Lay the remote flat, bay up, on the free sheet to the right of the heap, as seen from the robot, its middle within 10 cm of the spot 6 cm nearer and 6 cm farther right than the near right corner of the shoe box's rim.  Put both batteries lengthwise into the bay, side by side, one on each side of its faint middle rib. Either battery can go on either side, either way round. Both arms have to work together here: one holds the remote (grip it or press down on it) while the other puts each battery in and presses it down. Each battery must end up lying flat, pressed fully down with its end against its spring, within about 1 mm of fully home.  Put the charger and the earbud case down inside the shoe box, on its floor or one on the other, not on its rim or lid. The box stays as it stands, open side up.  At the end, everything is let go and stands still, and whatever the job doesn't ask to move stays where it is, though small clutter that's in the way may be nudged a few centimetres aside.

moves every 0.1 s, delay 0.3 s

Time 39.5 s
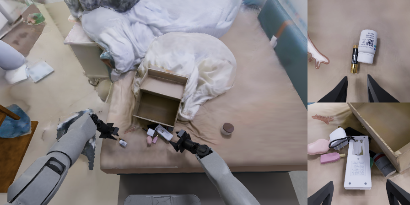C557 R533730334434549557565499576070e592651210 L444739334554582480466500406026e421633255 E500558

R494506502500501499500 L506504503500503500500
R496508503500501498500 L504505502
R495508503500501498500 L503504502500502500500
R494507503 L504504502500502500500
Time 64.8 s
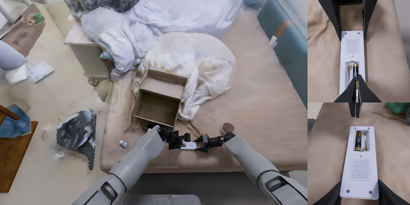C558 R561746319415553499499499600046e600644238 L541733317565576496493501400003e449651235 E500558

R501502500 L445500521515506511519
R501502500 L446499522515507510513
R501502499 L447497523516507510518
R501502499 L447497525516507510512
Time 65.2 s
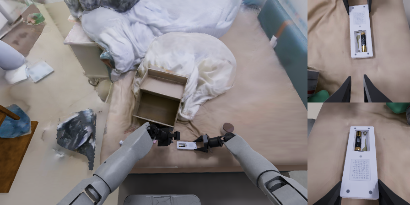C558 R561746319415553499499499600046e600644238 L523730322559581503488512401019e436650234 E500558

R501502500 L447497523515506510519
R501502500 L447498523515506510513
L455503521513506508514
R501502500 L463509520510505507508
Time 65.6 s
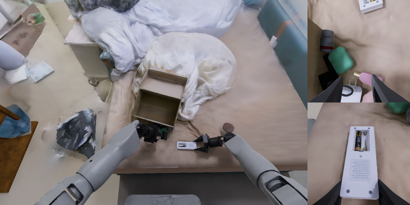C558 R561746319415553499499499600046e600644238 L502730331548586516477530408041e423646235 E500558

R501502500 L481513516506503504505
R501502500 L496516511
R501502500 L507511505
R501502499 L511506503
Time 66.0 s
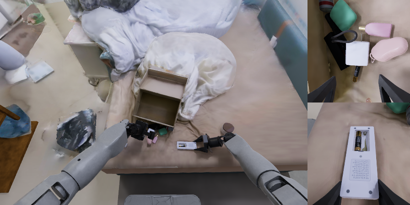C558 R561746319415553499499499600046e600644238 L483732339538588528466541415057e414642236 E500558

R501502500 L507501503
R501502500 L504500503
R501502500 L502500502
R501502500 L503500502
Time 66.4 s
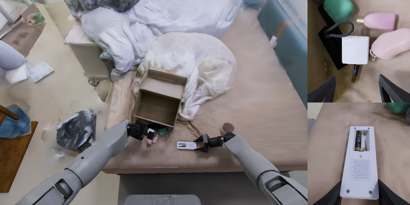C558 R561746319415553499499499600046e600644238 L484735340538588528465542416057e416642237 E500558

R501502500 L502501502
R501502500 L502501501
R501502499
R501502499
R501502500
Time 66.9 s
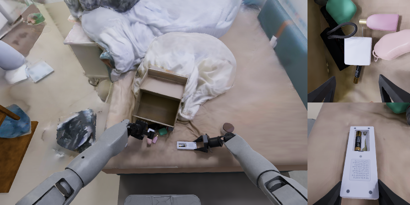C558 R561746319415553499499499600046e600644238 L484735341539588528465542416057e417642238 E500558

R501502500 L507505501499502500500
L512508502499504500500
R501502500 L512506503500503499500
R501502500 L510505503500502499496
R501502500 L506507502
R501502500 L505508502
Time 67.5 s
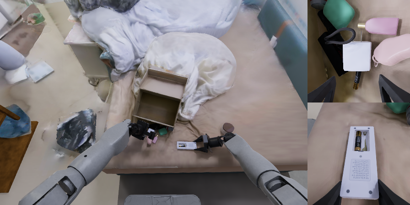C558 R561746319415553499499499600046e600644238 L487737341540588526463541417057e419643239 E500558

R501502500 L503505501
R501502500 L505504500
R501502500 L505506501
R501502500 L505508501
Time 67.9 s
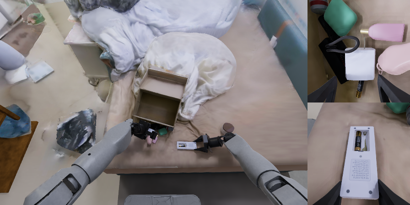C558 R561746319415553499499499600046e600644238 L489739342540588526462542417054e421643241 E500558

R501502499 L504506501
R501502499 L503503500
R501502500
R501502500
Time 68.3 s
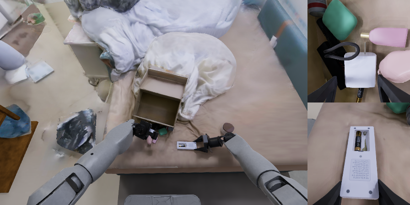C558 R561746319415553499499499600045e600644238 L491740342541588526462542417054e423643242 E500558

R501502500
R501502500
R501502500
hold
R501502500
R501502500 L500501501500500500475
R501502500 L499501501500500500475
R501502500 L500501500500500500487
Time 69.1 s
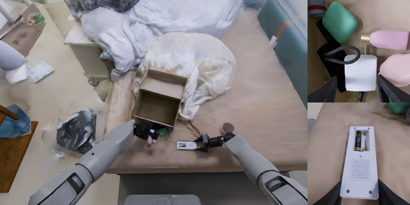C558 R561746319415553499499499600045e600644238 L491740342541588526462542417054e424644242 E500558

R501502500 L500501500500500500492
R501502500 L500502500500500500492
R501502499 L499502500500500500492
R501502499 L496499500
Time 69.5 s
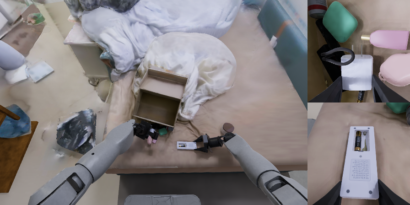C558 R561746319415553499499499600045e600644238 L491740342541588526462542417039e423643242 E500558

R501502500 L492496501
R501502500 L483491501
R501502500 L474488501
L467481501499494499490
R501502500 L466478498498488497490
L481479489496480493490
R501502500 L492484481494475491490
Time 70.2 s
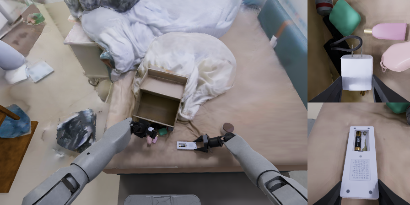C558 R561746319415553499499499600045e600644238 L487735343541587526462542418039e419642240 E500558

R501502500 L500487476493473489490
R501502500 L507486476494473488490
R501502500 L508486479495473488490
R501502499 L507486481494473489490
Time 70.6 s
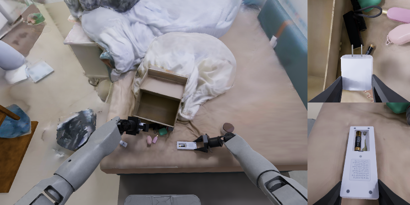C558 R561746319415553499499499600045e600644238 L476724343540585535493541409039e412642231 E500558

R501502500 L507485488494472489490
R501502500 L508485493495472488490
R501502500 L511486503495472488490
R501502500 L513488510494473488490
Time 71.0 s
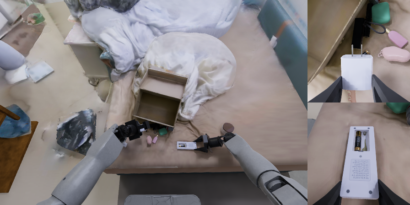C558 R561746319415553499499499600045e600644238 L477717337537582545534533412039e416646216 E500558

R501502500 L516490525495473488490
L518489539496472487490
R501502500 L518492549494471488490e579510531
R501502500 L517494556493468487490e588504542
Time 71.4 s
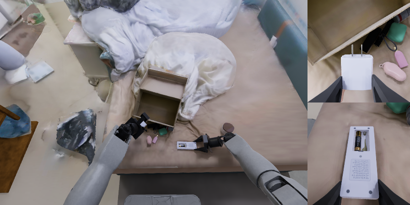C558 R561746319415553499499499600045e600644238 L478711341529580553570520431039e430652210 E500558

R501502500 L519509556489472491490e580497556
R501502499 L522524554484476494490e571490568
R501502499 L523539546481484498490e553484576
R501502500 L523546540480492501490e536479579
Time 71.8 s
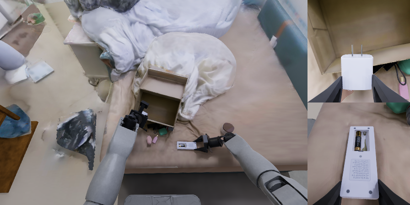C558 R561746319415553499499499600045e600644238 L480708355521580557589509455039e451654218 E500558

R501502500 L518546533484496502490e523478570
L513546527488498502490e516477563
R501502500 L506538520493499502490e509481548
R501502500 L506528516497500500490e506486535
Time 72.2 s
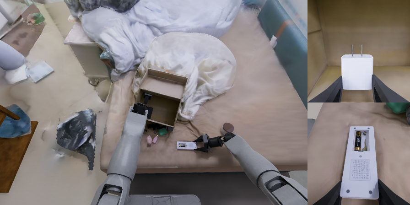C558 R561746319415553499499499600045e600644238 L487720367514588545595501469039e466650237 E500558

R501502500 L504515511
R501502500 L502510506
R501502500 L502506502
R501502500 L503503501
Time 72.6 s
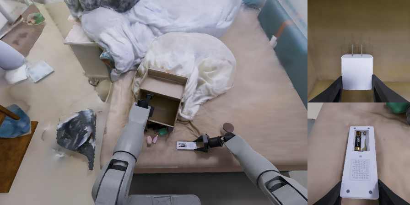C558 R561746319415553499499499600045e600644238 L487733374511592537596500471039e469644253 E500558

R501502500 L503502500
R501502500 L502502500
R501502500 L503502500
R501502500 L503501500
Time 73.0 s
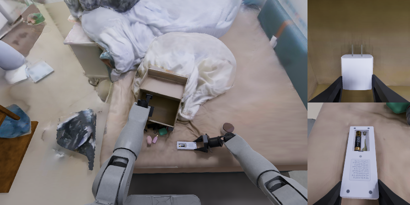C558 R561746319415553499499499600045e600644238 L487735375511592537596501471039e470643255 E500558

R501502500 L502501501
R501502500 L502501501
R501502500 L502502500500500500514
L503502500500500500514
L502501501500500500511
hold
R501502500 L499502499
R501502500 L499503499
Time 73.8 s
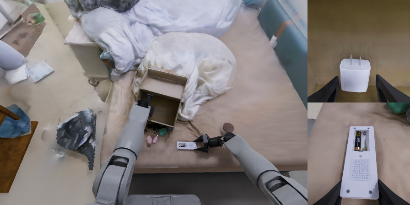C558 R561746319415553499499499600045e600644238 L487735375511592537596501471050e470643255 E500558

R501502500 L499503498
R501502500 L498496496
L498490494
R501502500 L496476488504500498500
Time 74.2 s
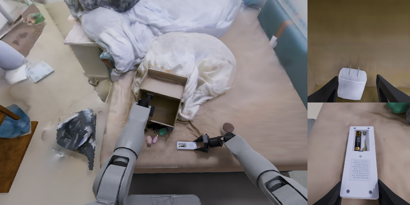C558 R561746319415553499499499600045e600644238 L488734376511592537596501471051e470643255 E500558

R501502500 L495467481507500497500
R501502500 L491460471512498496500
R501502500 L489459464516496495500e485525427
R501502499 L496469456514485494500e514519422
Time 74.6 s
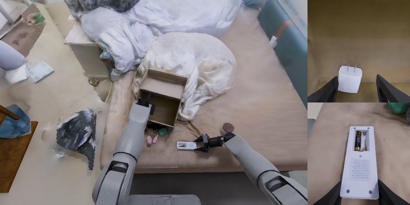C558 R561746319415553499499499600045e600644238 L489725375513590541596500471051e469646249 E500558

R501502499 L497477450513474494500e541511420
R501502500e500502499 L499489460507479495500e534506442
R501502500e500502499 L509495472504487495500e519504464
R500502499e500502499 L513501486501497496500e500503485
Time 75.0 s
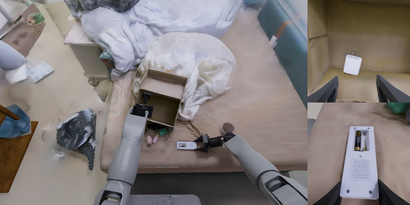C558 R561746319415553499499499600045e600644238 L484712365511582556598500480051e468652229 E500558

R500502499e501502499 L503501500e487504501
R500502499 L489500496501491501500
R501502499e501502499 L493500495501491500500e508501492
R501502500 L506503489500492497500
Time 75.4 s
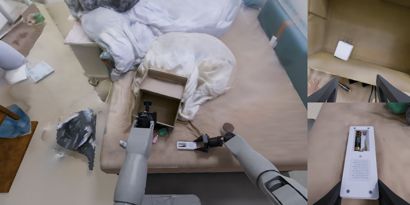C558 R561746319415553499499499600045e599644238 L490711355510579560600493493051e475653215 E500558

Re500502499 L514505491500498497500e501502493
Re501502499 L505504495e491503496
R500502499e501502499 L499502499e483504500
Re501502499 L492501501e482504502
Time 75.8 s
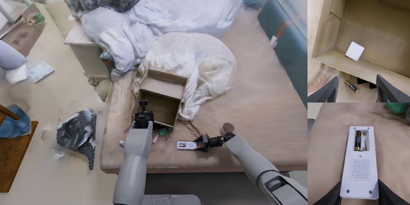C558 R561746319415553499499499600045e599644238 L486710354502578562600494504051e474654213 E500558

L494501492501490500500
Re500502499 L498501493501491499500e510501492
L510504488499492497500
Re501502499 L513506491499498497500e495503495
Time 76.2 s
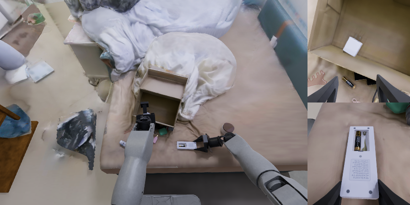C558 R561746319415553500499499600045e599644238 L485711353500578562600494507051e472654212 E500558

Re501502499 L502504495e485504498
Re500502499 L499504498e478505501
Re500502499 L493503499e480504502
L497504488500487499500
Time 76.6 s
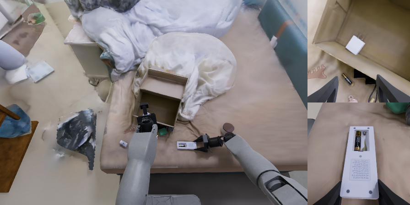C558 R561746319415553500499499600045e599644238 L489710350497578562598491516051e475654210 E500558

Re501502499 L499504488500487498500e508501491
Re501502499 L512505487499493497500e499502493
Re500502499 L516506492499501497500e485504499
Re500502499 L498504497e480504502
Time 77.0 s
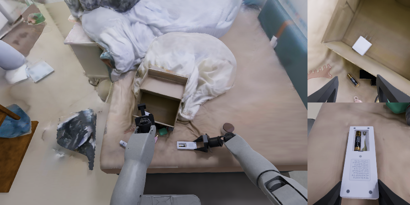C558 R561746319415553500499499600045e599644238 L483710350490577563597493524051e470654209 E500558

L491507486500486499500
Re501502499 L496506487500487499496e505501492
Re501502499 L510506488499494497500e498502495
Re500502499 L516505493498501497500e485503501
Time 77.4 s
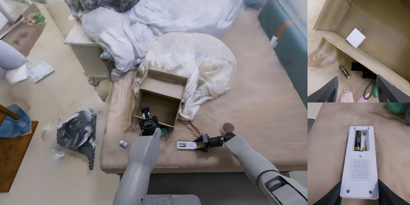C558 R561746319415553500499499600045e599644238 L487711346489578562595490528051e470654208 E500558

L500512487499487498500
Re500502500 L492512490500487499500e504501497
Re500502500 L500510492499494499500e494502500
Re500502500 L512507493e484504502
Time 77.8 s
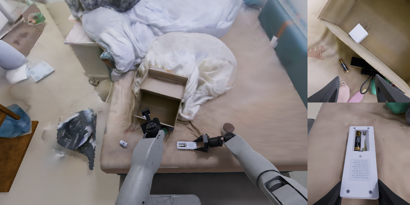C557 R567744324415553499498499600045e606642243 L495710347485578561591487539047e477652210 E500558

Re501502499 L501504497e480504505
L496511490499487499500
Re500502500 L494511490499487499487e505501499
Re500502500 L506510491498495498487e496502500
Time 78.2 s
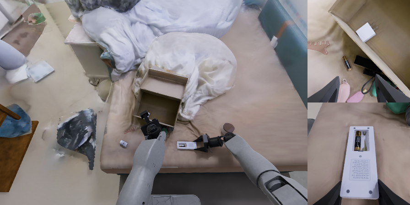C557 R567744324415553499498499600045e606642243 L496711345481578559587485547047e477652210 E500558

Re500502500 L516507493499502497493e484503502
L503523495499488497500
Re500502500 L497523496499487499500e505501509
Re500502499 L501516495498494499500e495502508
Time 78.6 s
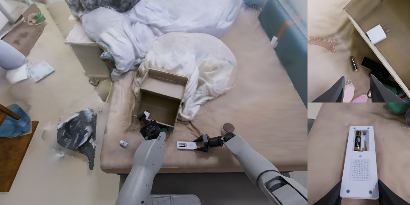C557 R567744324415553499498499600045e606642243 L494714343475578557581485556033e476652211 E500558

L512521496500488496500
L504521497500487497490
L506515496497494498490
R500502499 L511502497499501499494
